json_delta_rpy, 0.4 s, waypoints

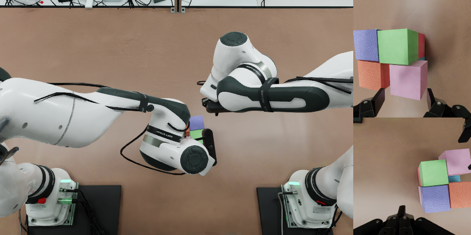R 260 -143 193, -19 -2 -98, -6 100 -1, 0. L 137 -10 143, 32 6 -94, -94 -13 -33, 69. Camera -86 7 1022, 36 1 -93, 1 -100 0

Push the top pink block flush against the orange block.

{"right": {"position": {"x": 14.6, "y": 84.0, "z": -4.6}, "rotation": {"roll": -0.6, "pitch": 8.6, "yaw": 3.4}}, "left": {"position": {"x": 6.0, "y": -9.6, "z": -24.3}, "rotation": {"roll": 1.0, "pitch": -10.5, "yaw": 0.5}}}
